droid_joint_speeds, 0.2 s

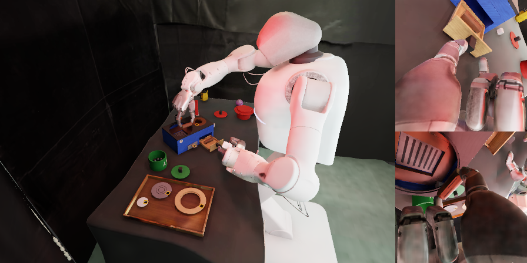R joints 93 -16 -14 61 -100 16 24, 514 43 145, -15 12 -98, -68 -73 1, 54, tips -51 -65 200, -50 -131 201, -24 -78 95, -3 -79 90, 15 -86 80. L joints 15 -57 33 108 94 -30 -22, 307 64 54, 81 -56 -17, -57 -82 0, 31, tips -48 75 196, -47 115 196, -26 77 97, -6 78 92, 12 85 81. Camera 159 968 784, 24 -78 -58, -95 -30 0

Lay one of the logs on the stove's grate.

[-0.06, 0.31, -0.22, -0.65, 0.25, -0.18, 0.33, 0.50, 0.000, 0.000, 0.000, 0.000, 0.000, 0.000, 0.000, 0.000, 0.000, 0.000, 0.000, 0.000, 0.000, 0.000, 0.000, 0.00, 0.00, 0.00, 0.00, 0.00, 0.00, 0.00, 0.64, 0.000, 0.000, 0.000, 0.000, 0.000, 0.000, 0.000, 0.000, 0.000, 0.000, 0.000, 0.000, 0.000, 0.000, 0.000]
